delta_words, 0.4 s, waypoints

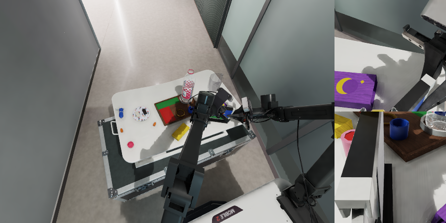R 326 650 419, -92 36 15, 17 0 99, 5. L 266 576 427, 73 41 54, 59 1 -81, 18. Camera 709, 0 83 56, 100 0 0

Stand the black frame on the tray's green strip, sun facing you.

R left 6 down 1 ccw 1 open 26 L right 3 down 2 near 2 tipnear 1 tipleft 1 close 17
